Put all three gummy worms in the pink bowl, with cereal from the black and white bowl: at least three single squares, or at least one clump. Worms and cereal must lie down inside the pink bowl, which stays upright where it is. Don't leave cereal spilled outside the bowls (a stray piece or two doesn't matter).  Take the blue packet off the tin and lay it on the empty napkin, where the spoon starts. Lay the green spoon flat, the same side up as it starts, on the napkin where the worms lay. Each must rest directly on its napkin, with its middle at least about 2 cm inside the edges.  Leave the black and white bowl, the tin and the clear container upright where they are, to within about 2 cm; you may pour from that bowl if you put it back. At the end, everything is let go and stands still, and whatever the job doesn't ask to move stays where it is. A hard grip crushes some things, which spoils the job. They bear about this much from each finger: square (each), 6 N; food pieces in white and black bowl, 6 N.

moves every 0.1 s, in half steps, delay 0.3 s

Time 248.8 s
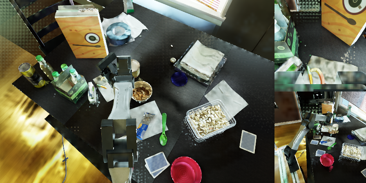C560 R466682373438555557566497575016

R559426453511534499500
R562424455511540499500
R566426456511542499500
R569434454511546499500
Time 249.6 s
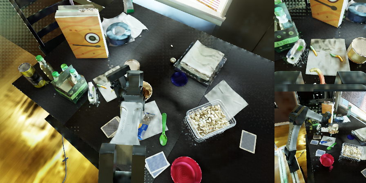C560 R481674349454559567583501556016

R570456442504554499500
R570460442504554499500
R572464439504556501500
R572470437502556501500
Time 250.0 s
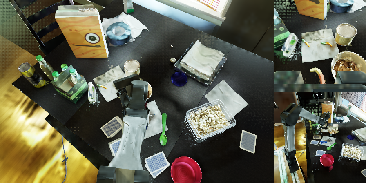C560 R490671338469562572593503537016

R573472435502558501500
R572476432500556500500
R571482426498556499500
R569488421496556501500
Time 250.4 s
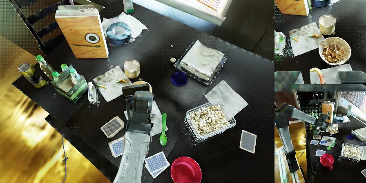C560 R499669327487564576599503514016

R567496414493556502500
R565500412491556501500
R566504410491556501500
R565506407491554501500
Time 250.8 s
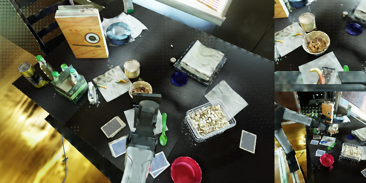C560 R508667318505565576599503490016

R563510407491552503500
R561510406491550501500
R558512407491548501500
R557514405491546501500
